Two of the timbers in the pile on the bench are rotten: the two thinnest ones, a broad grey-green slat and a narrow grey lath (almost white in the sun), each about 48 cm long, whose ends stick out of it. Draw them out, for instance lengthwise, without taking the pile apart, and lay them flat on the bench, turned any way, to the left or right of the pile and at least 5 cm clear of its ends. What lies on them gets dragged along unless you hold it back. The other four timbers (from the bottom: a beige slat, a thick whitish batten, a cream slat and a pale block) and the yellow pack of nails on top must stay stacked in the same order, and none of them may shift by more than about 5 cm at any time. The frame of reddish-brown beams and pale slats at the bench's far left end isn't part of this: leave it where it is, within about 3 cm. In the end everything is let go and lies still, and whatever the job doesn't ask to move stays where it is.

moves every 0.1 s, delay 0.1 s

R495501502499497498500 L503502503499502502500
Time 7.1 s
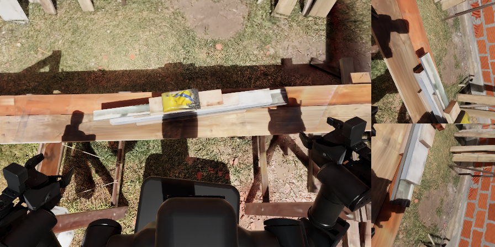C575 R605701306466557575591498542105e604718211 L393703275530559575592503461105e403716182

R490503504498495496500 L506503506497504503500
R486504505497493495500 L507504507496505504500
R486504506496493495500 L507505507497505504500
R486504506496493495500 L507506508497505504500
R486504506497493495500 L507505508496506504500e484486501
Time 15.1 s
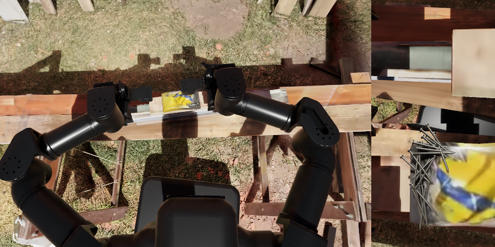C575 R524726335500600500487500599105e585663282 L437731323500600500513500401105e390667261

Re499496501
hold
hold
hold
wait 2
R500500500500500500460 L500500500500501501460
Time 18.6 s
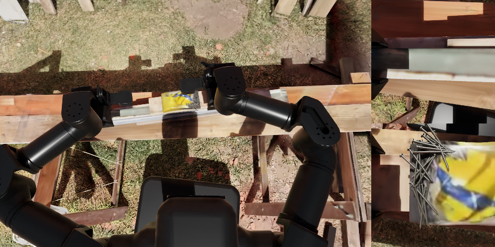C575 R524725335500600500488500599066e584661283 L418731319501600499512499401040e380665249

L481499500
L481499500500497501490
L481499500
L480499501
L479499500
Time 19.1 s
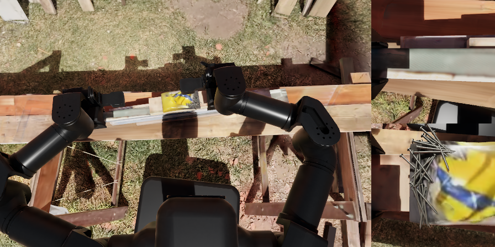C575 R524725335500600500487500599066e584661283 L411731318500600499513499401040e378665245

L480499500
L480499500
L480499500
L480499499
L480499499
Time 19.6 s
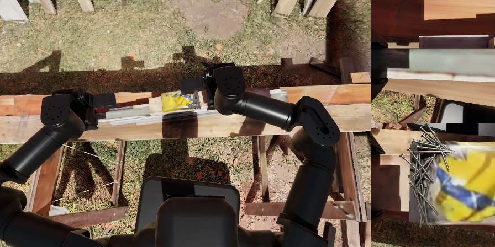C575 R524725335500600500487500599066e584661283 L404731317500600499513499401040e376665241

L479499500
L480499500
L480499499
L480499499501497501490
R500501500 L479499499501497501490
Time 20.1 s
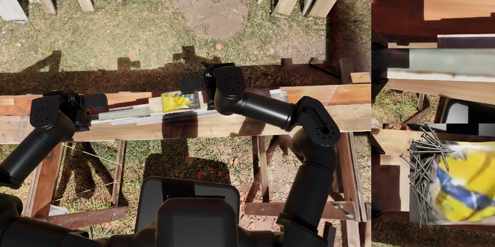C575 R524725335500600500487500599066e584661283 L397731315500600499514499401040e374664237

L479499499
L479499499
R500502500 L479499499
R500502500 L479499499
R500502500 L479500499
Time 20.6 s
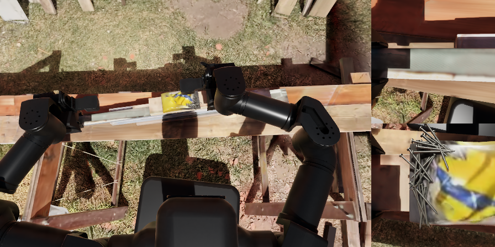C575 R524725335500600500487500599066e584661283 L390731314500600499514499401040e373664233

R500502500 L479500499
R500502500 L479500498
R500503500 L478500498
R500503500 L479500498
R500502500 L479500498
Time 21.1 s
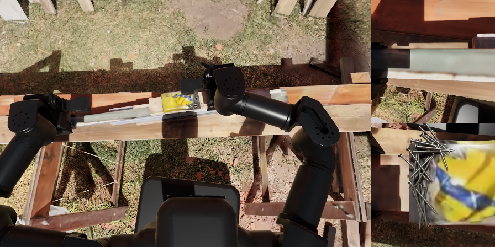C575 R524726335500600500487500599066e584662283 L383731313500600500514499401040e372663230

R500502500 L479500497500497501490
R500503500 L478500497500497501490
R500503499 L478500497
R500502499 L477500497
R500502500 L478500497
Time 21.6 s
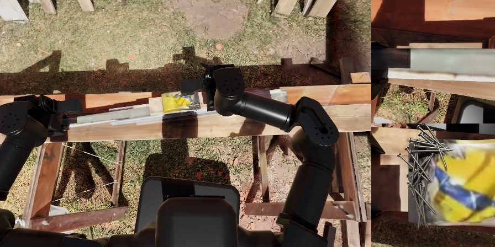C575 R524727335500600500488500599066e584663282 L376731312501600500514499401040e371663228

L478500497
R500502500 L478500496
L478500496500496501490
L479500496500495500490
L482500497500496500490
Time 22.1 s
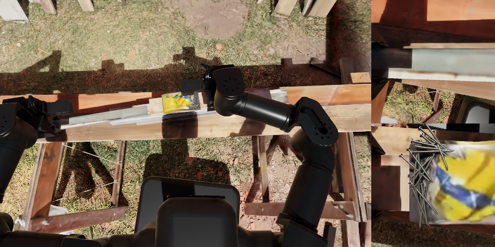C575 R525728335500600501488499599066e584663282 L367731310500600499518499402040e371663226

L481500497500496501490
L482500497500495501490
L481500497500494500490
L481500496500493500490
L481500496501493501490
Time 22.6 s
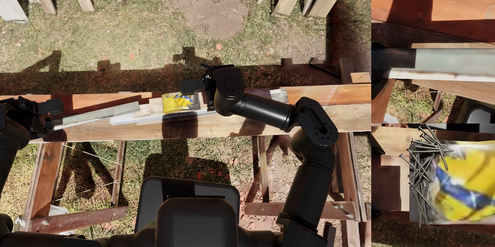C575 R525728335500600500488499599066e584663282 L359731309500600499526499403040e371663225

L482500497501493501490
L481500497500492500490
L481500497500492500490
L482500497500492501490
L484502498500493501490
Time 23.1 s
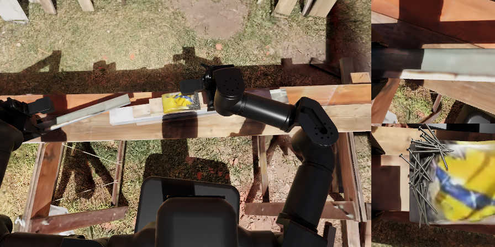C575 R525728335500600500488499599066e584663282 L352732307500600500537500407040e371663225

L484505498500493500490
L484507497500492500490
L484507497500492501490
L485507497500493501490
L485508497500493501490
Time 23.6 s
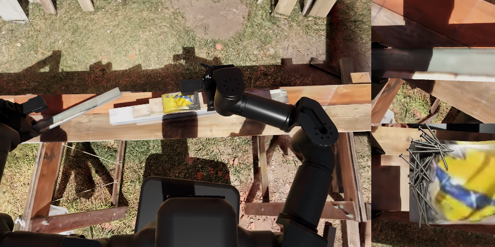C575 R525728335500600500488499599066e584663282 L346735306500600500547500412040e371663226

L484508497500493501490
L485508497500493500490
L484508497500493500490
L483508496500493501490
L484507496500493501490
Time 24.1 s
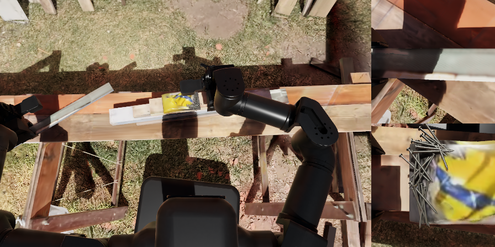C575 R525728335500600500488499599066e584663282 L340739305500600500557500418040e372665228

L485507496500493501490e502508504
L484507497500494501490e502509505
L484507497500494500490
L484507497500494500490
L485506497500494500490
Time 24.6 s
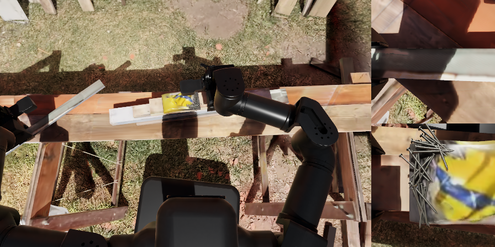C575 R525728335500600500488499599066e584663282 L334743304500600499564500423040e372667230

L490504498500496501490
L490504498500497501490
L490505498
L489505497500497500490
L489505497500497500490
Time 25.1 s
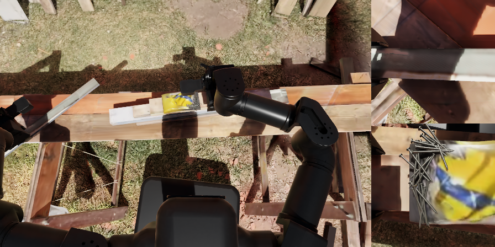C575 R525728335500600500488499599066e584663282 L330745303500600499567499426040e373668233

L490505497500497501490
L491504497500497501490
L492504497
L493502498
L495503498
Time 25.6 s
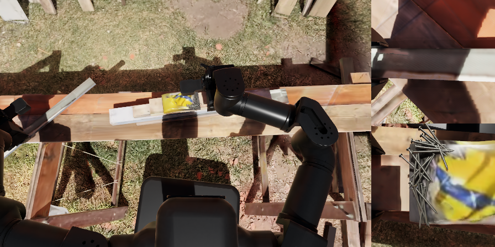C575 R525728335500600500488500599066e584663282 L328747303500600499569500428040e374670235

L496504498
L496504498
L496504498500498501490
L496504498
L496503498
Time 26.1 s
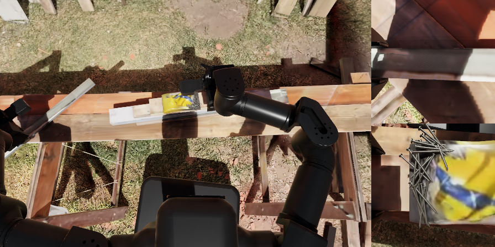C575 R525728335500600500488500599066e584663282 L327749303500600499570500429040e374670235

L496503499
L496503499
L497502498
L496502498
L496502498
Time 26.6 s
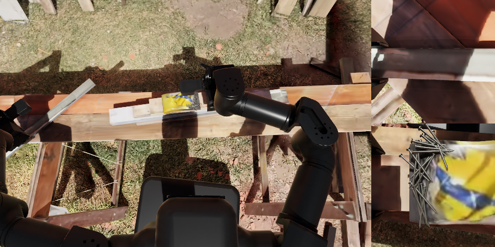C575 R525728335500600500488500599066e584663282 L327750303500600499570500429040e375671236

L496503498
L496503498
L496502498
L496502498
L497502499
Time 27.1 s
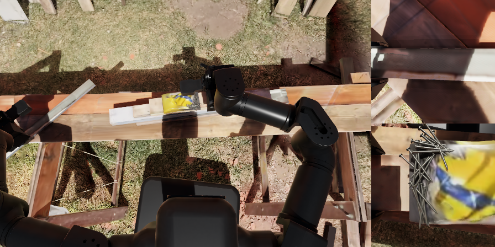C575 R525728335500600500488500599066e584663282 L327751303500600499570500429040e375671236

L497502499
L497501498
L496501498
L496500498
L496500498
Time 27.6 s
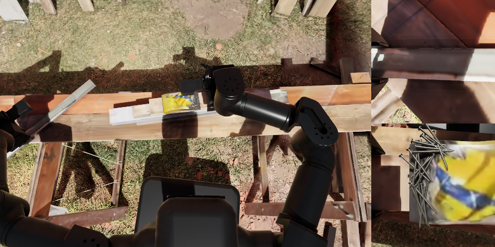C575 R525728335500600500488500599066e584663282 L327752303500600499570500429040e375672236

L497500498
L497500498
L497499499
L498499499
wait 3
R500499500500500500540 L500499500500499500540
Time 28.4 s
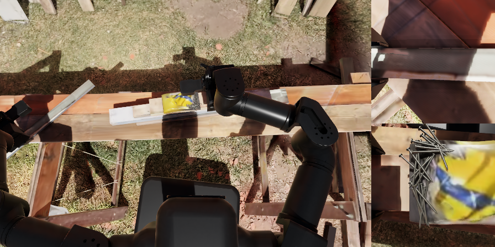C575 R525728335500600500488500599066e584663283 L326752302499600499571500429040e375671236

R500499500500500500540 L500499500500499500540
R501493500500500500534 L500493501500500500540
R501487501500500500515 L500488500500500500540
R502484502 L500485500500500500527
R502484502 L500485501500500500516
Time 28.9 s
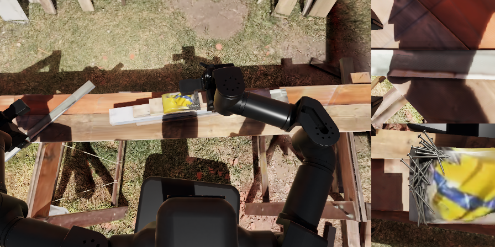C575 R524724335500600500486500599105e584661283 L326748302499600499571500429099e374670235

R502485501 L501486502500500500505
R502491501 L500492501
R503497502 L500498500
R503500501
R503500501
